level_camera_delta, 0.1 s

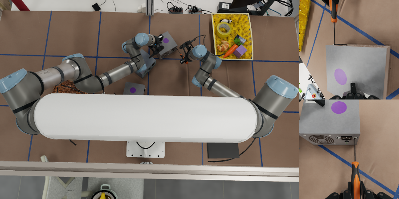R 277 1555 704, -12 96 24, 85 -2 52, 23. L 93 1527 834, 43 82 39, -70 57 -43, 0. Camera 1627, 1 97 25, 100 -1 0

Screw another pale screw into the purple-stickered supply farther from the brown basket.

R505498501480500533477 L497507497499500501500
